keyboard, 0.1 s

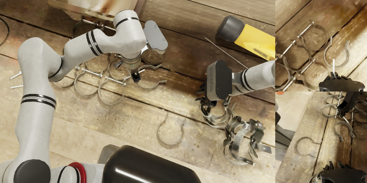R 205 751 170, -37 93 2, 4 0 100, 19. L -19 798 256, 0 100 -1, 45 -1 -89, 4. Camera 855, 0 97 24, 100 0 0

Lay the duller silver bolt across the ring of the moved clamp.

L> d9 f2 w2 x4
